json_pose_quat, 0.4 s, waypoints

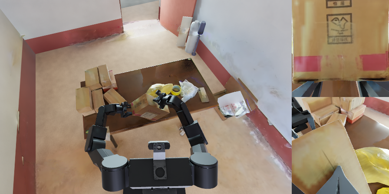R 518 -13 267, 42 73 -54, 87 -49 1, 0. L 488 156 175, 16 -89 -44, -99 -16 -2, 54. Camera -107 49 1291, 54 0 -84, -3 -100 -2
{"right": {"position": [0.518, -0.013, 0.267], "rotation": [0.237, -0.756, -0.445, -0.418], "gripper": 0.000}, "left": {"position": [0.488, 0.156, 0.175], "rotation": [0.336, 0.642, -0.553, 0.411], "gripper": 0.054}}

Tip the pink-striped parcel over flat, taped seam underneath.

{"right": {"position": [0.500, 0.055, 0.247], "rotation": [0.246, -0.754, -0.450, -0.410]}, "left": {"position": [0.484, 0.190, 0.124], "rotation": [0.343, 0.642, -0.549, 0.412]}}
